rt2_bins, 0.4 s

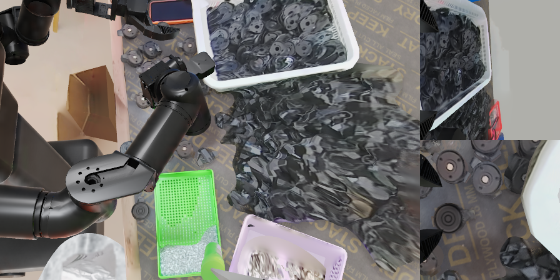R 422 38 33, 0 0 -100, 56 -83 0, 56. L 475 228 209, 95 -14 -26, -14 -99 0, 94. Camera 482 -417 1071, 3 35 -93, 100 -7 0

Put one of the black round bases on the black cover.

0 109 132 128 129 129 135 101 128 128 128 128 128 128 0
